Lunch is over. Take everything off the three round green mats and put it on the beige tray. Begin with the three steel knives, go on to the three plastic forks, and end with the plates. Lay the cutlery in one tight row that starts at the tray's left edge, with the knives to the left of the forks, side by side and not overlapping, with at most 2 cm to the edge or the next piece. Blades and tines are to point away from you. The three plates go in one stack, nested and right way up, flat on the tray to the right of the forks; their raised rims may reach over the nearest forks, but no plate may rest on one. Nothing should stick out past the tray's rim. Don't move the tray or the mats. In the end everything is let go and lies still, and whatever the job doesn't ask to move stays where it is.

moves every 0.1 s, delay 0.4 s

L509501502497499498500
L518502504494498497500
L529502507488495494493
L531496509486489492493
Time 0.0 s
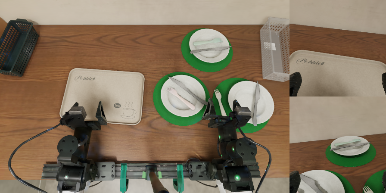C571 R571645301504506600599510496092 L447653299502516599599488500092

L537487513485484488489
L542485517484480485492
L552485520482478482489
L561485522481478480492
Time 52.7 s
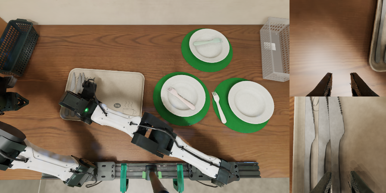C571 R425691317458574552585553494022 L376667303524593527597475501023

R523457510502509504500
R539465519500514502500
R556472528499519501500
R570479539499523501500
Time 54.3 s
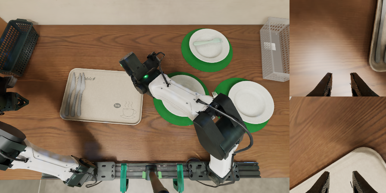C571 R498669347492576564565553446027 L376667303524593527597475501023

R571490542500518501505
R569488547501518502500
R569495547500518501500
R569508545498518500500
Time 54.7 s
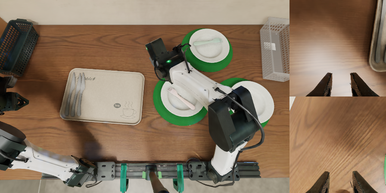C571 R522670356506579561555548432028 L376667303524593527597475501023

R570513544497518499500
R568517543497518499500
R567518544498518499500
R553525538499517499505
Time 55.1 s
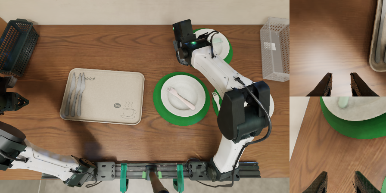C571 R550664370519579558537548421031 L376667303524593527597475501023

R541531532499515499505
R523527520499510499500
R511519513501507499500
R507510509501505498500
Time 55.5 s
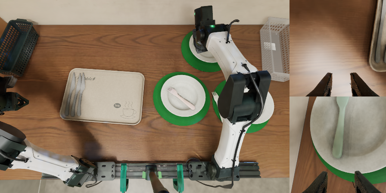C571 R572667382529582550522545413034 L376667303524593527597475501023

R507507509502504498500
R507508508501503498500
R506511507500503498500
R505510506500503499500
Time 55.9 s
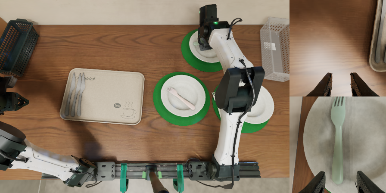C571 R576672385532583546517543411036 L376667303524593527597475501023

R504507503
R503502502
R502498501
R502498501
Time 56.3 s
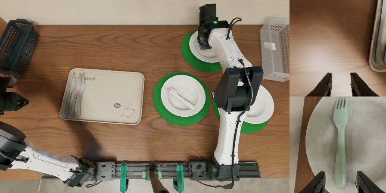C571 R576674386534582546516544411036 L376667303524593527597475501023

hold
hold
R500502499
R500502499
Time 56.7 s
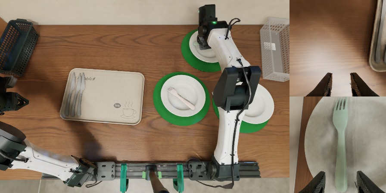C571 R577674387535581546514544412036 L376667303524593527597475501023

R500502499
R500502499
R500502499
R500502499
R499502499
R499502499
R499502499
R499502499
R499502499
R499502499
R499502499 L510501502
R499502499 L519503504499500502500
R499502499 L537504507499501504500
R499502499 L546498509499502507500
R499502499 L557496510499501509500
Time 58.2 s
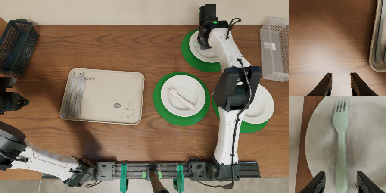C571 R577674387535581546514544412036 L377668303524593527597475501023

L562498511498500510500
R500502499 L565503509497499510506
R499502499 L564506509497498510506
L554516508496497510506
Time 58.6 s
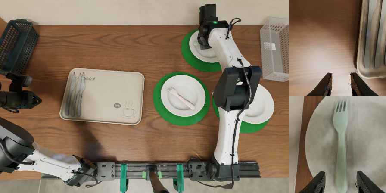C571 R577674387535581546514544412036 L389671307522594525598478496023

L545524509496496511500
L526531506496495510500
L512532503496495509500
L500523498496495507500
